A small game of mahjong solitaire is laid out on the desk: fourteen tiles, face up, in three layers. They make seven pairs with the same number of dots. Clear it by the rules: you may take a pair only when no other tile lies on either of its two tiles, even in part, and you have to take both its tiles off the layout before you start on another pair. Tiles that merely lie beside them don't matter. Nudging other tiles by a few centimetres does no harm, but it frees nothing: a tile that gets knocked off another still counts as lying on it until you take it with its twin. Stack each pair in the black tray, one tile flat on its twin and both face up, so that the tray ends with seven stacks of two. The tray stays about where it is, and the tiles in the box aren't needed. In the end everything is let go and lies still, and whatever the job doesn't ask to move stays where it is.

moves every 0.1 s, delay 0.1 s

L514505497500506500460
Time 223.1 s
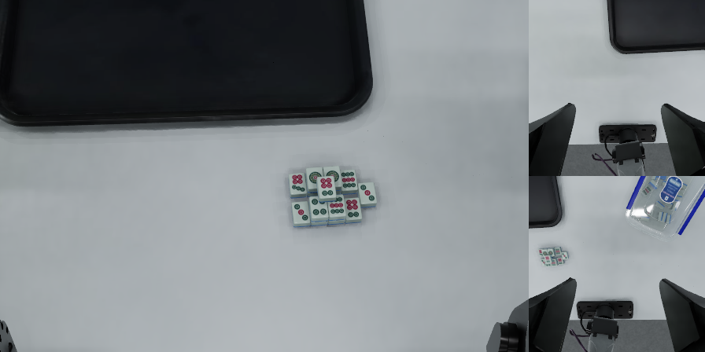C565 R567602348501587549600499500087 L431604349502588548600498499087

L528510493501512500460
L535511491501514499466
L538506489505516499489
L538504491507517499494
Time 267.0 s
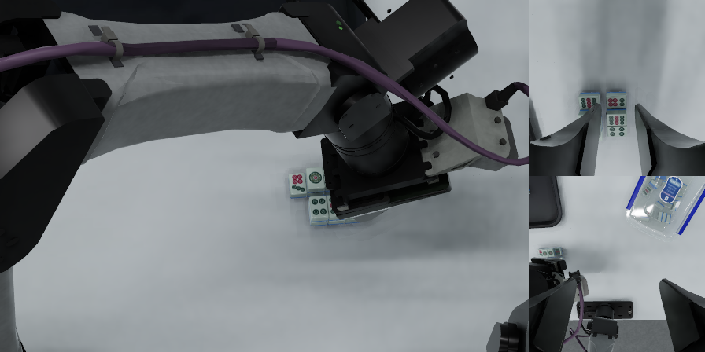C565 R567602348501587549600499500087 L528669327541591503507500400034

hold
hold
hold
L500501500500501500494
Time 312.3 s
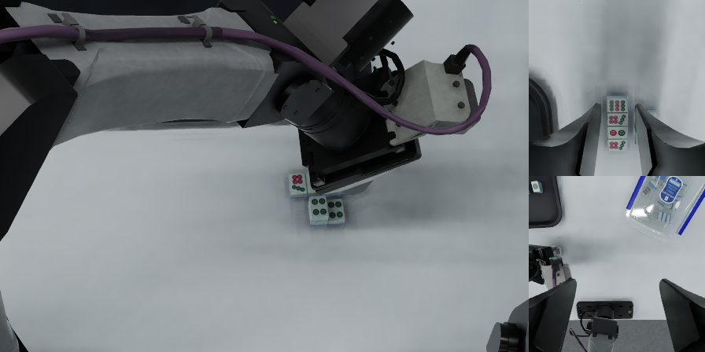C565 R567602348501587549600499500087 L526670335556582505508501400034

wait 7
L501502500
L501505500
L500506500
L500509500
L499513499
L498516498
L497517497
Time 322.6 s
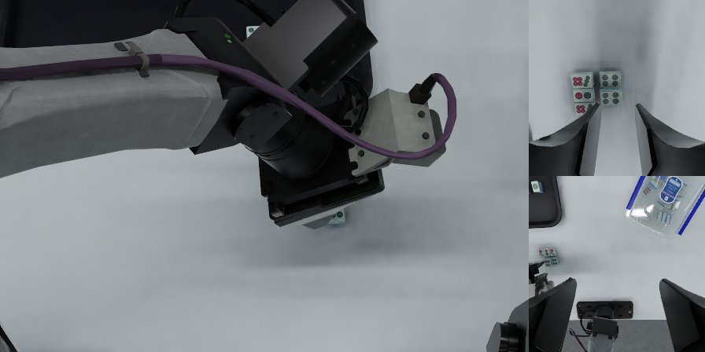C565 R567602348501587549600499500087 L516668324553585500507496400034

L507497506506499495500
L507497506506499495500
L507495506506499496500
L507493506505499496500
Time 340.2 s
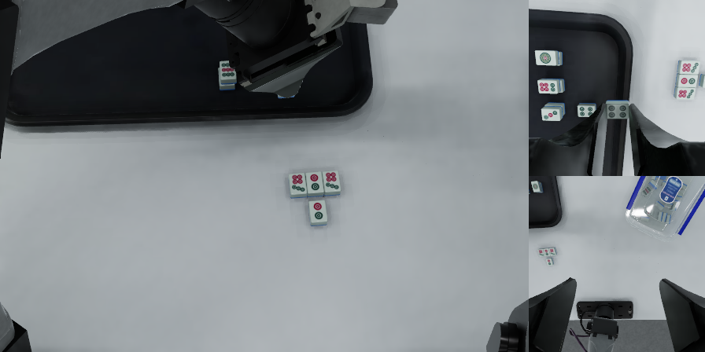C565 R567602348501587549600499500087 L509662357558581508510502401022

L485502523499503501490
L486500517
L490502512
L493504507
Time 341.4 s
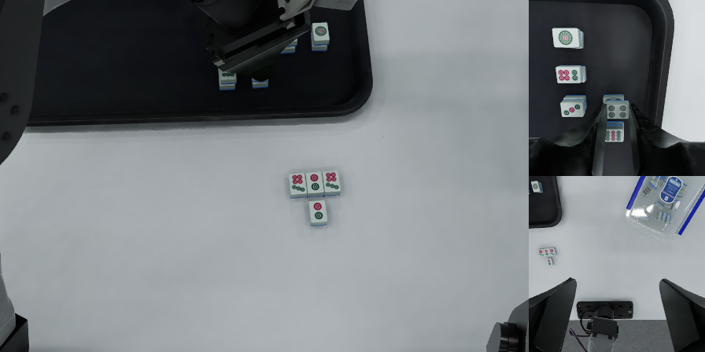C565 R567602348501587549600499500087 L503670365556582504508500400022

L499503503
L498502502
L498502501
L497502500
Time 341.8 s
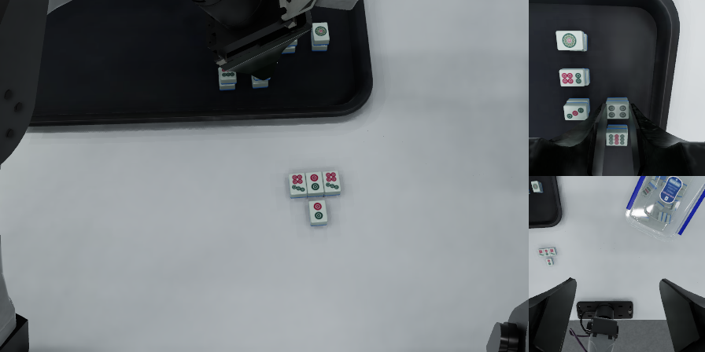C565 R567602348501587549600499500087 L504670366557582505508501400022

L497502500
L497502499
L498502499
L499501499
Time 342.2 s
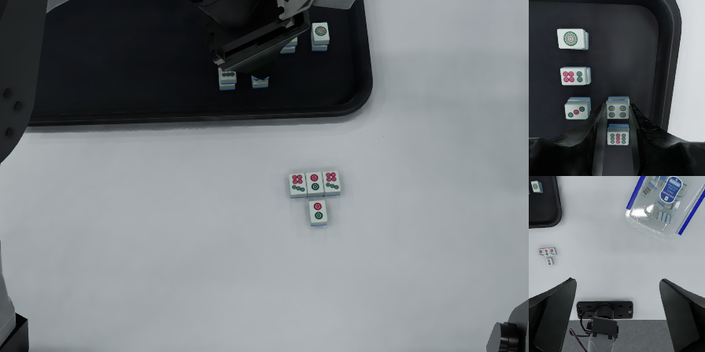C565 R567602348501587549600499500087 L503670366557582505508501400022

hold
hold
hold
L500500500499500500514
L500500500499500500514
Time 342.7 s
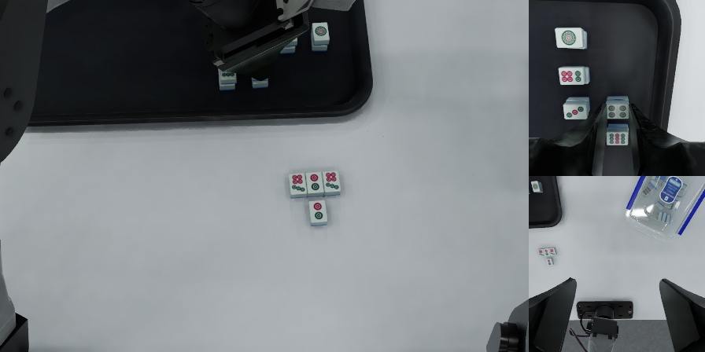C565 R567602348501587549600499500087 L503670366557582505508501400024

L500500500499500500511
hold
L500498500
L500498500
L500493500
L500488501
L502477499
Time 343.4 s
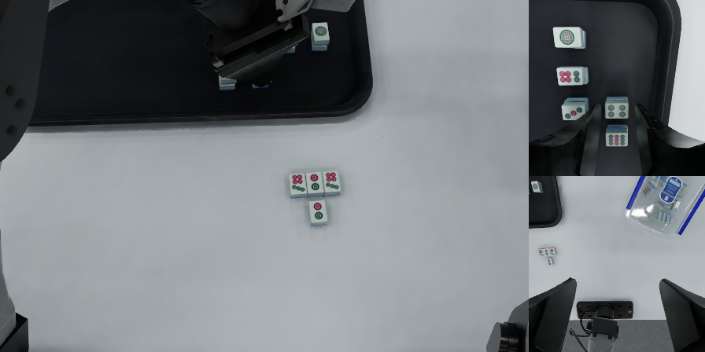C565 R567602348501587549600499500087 L503670366557582504507500400034

L503468497
L509468483
L516468470
L521469461
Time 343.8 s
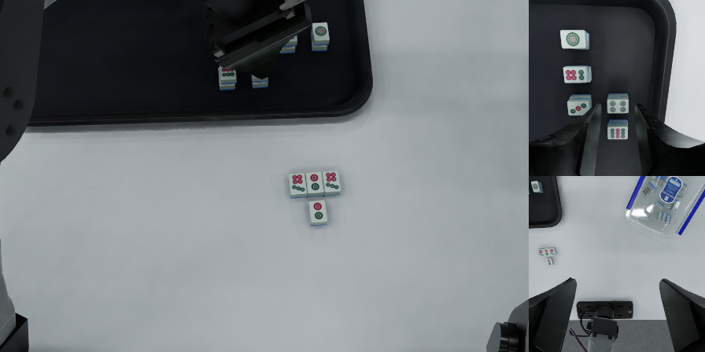C565 R567602348501587549600499500087 L505665365557582504507500400034

L523478455
L520489456501497501500
L518497458501495502500
L513495475503495501500
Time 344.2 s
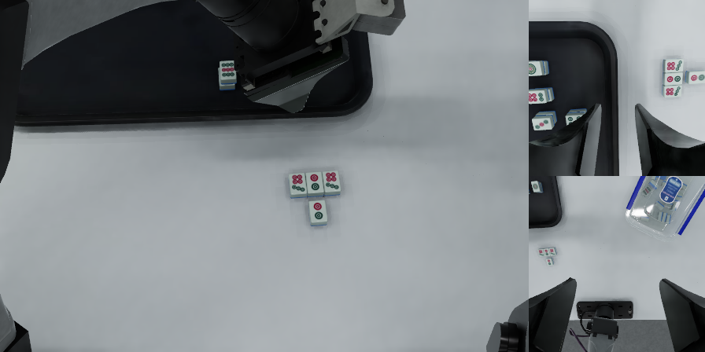C565 R567602348501587549600499500087 L512663348556583498503496400034

L516494480505494499500
L518495482506494498500
L517498479506494498500
L516494485506496498500
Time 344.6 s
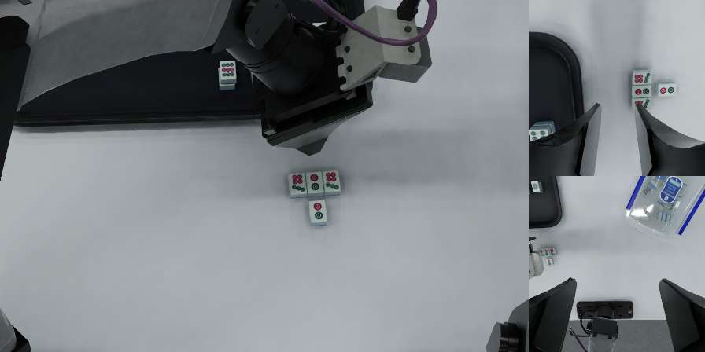C565 R567602348501587549600499500087 L517665339555584498503495400034

L514495491506495497500
L512496496506495496500
L510498495506495497500
L511497494506496497500
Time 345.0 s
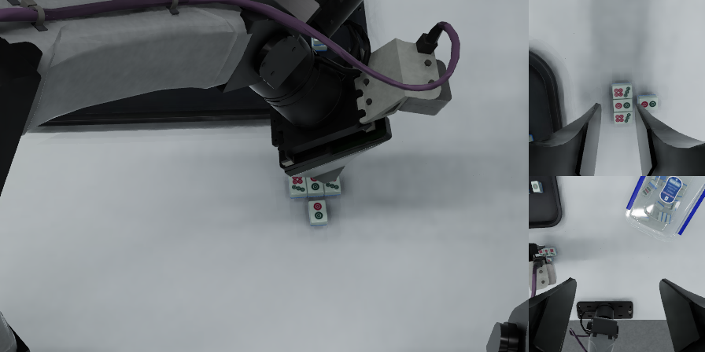C565 R567602348501587549600499500087 L519668335554584498504495400034

L510493498506496497500
L507494502506496497500
L505496504506496497500
L504499504506497497500
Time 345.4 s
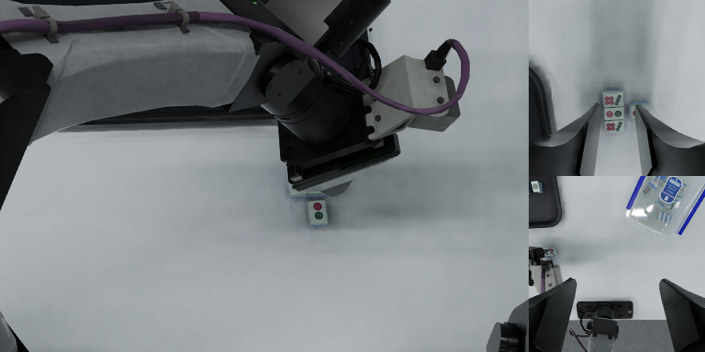C565 R567602348501587549600499500087 L521669333555584499505496400034

L504500504505497497500
L505501504505497497500
L505499504505497497500
L504498503505497498500
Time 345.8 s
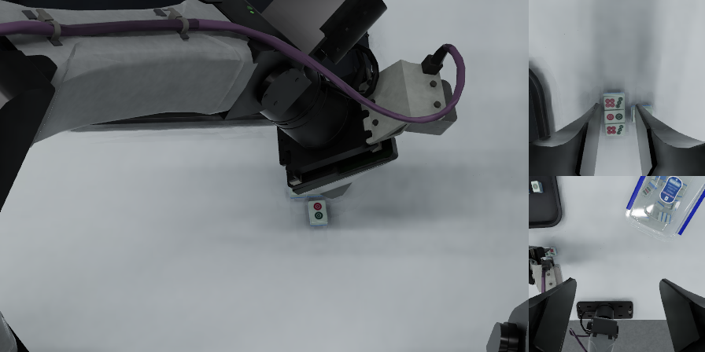C565 R567602348501587549600499500087 L521671333556583501505497400034

L504497503504498499500
L503496503504498499500
L503496502504498499500
L503496502504498499500
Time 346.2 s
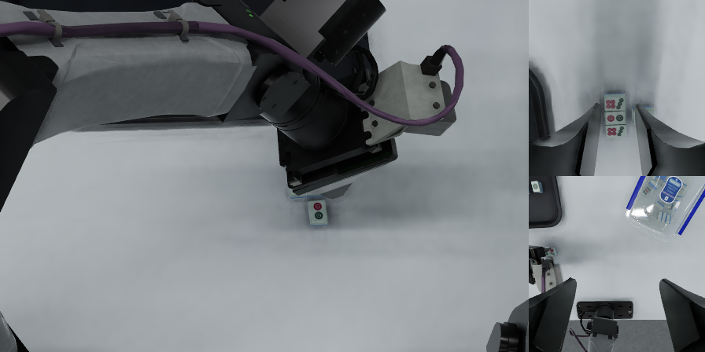C565 R567602348501587549600499500087 L521671334556583501506498400034

L503497502503498499500
L502496502503498499500
L501495502502498499500
L501495501
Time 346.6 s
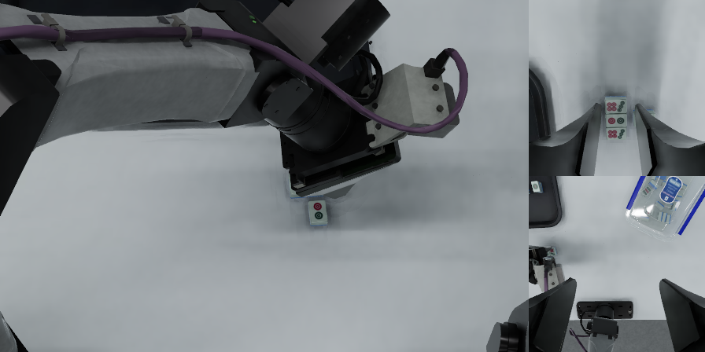C565 R567602348501587549600499500087 L521671334556583504507500400034

L501495501
L501497501
hold
hold
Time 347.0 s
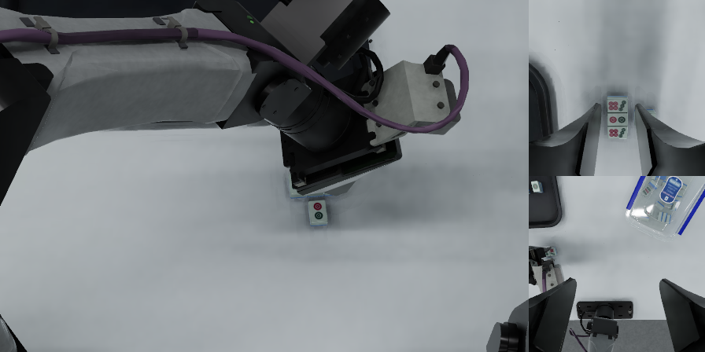C565 R567602348501587549600499500087 L522670334556582505508501400034

hold
L500503500
L500506500
L500507500
L500510500
L500512500
L500514500
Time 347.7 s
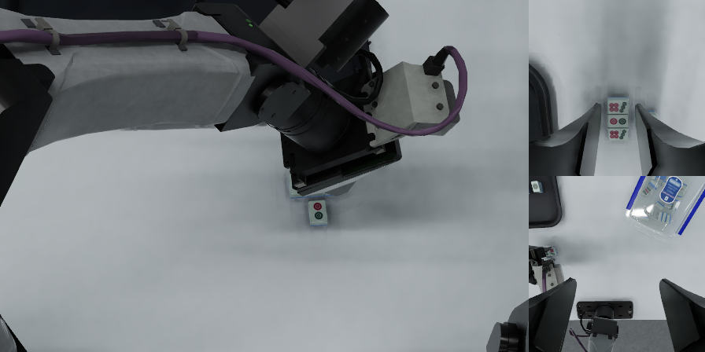C565 R567602348501587549600499500087 L522671334557582506508502400034

L499514499
L499513499
L499512499
L498512499
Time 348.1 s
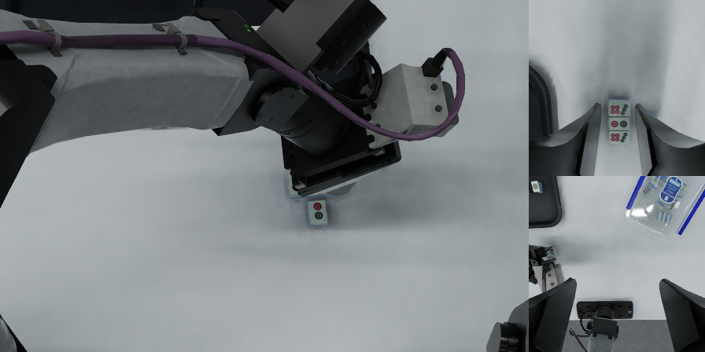C565 R567602348501587549600499500087 L522671335558581507508502400034

L498512498
L498512498
L497512498
L498509498
